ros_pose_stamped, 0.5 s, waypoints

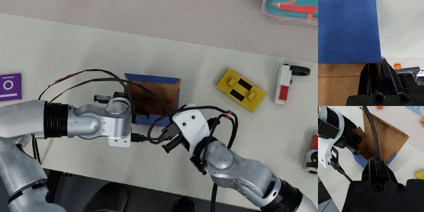R 277 -7 180, 48 67 -57, 81 -59 -1, 0. L 308 111 95, 51 12 -85, -19 98 2, 3. Camera 115 -26 899, 24 7 -97, 28 -96 0
right_pose: {position: {x: 0.2775, y: -0.0067, z: 0.1799}, orientation: {x: -0.791, y: -0.399, z: -0.412, w: 0.214}}
right_gripper: {position: 0.0000}
left_pose: {position: {x: 0.3075, y: 0.1111, z: 0.0947}, orientation: {x: -0.092, y: 0.958, z: 0.035, w: 0.268}}
left_gripper: {position: 0.0030}

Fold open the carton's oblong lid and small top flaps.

right_pose: {position: {x: 0.2792, y: -0.0067, z: 0.1776}, orientation: {x: -0.793, y: -0.398, z: -0.410, w: 0.212}}
left_pose: {position: {x: 0.3070, y: 0.1092, z: 0.0921}, orientation: {x: -0.084, y: 0.960, z: 0.034, w: 0.266}}
left_gripper: {position: 0.0006}
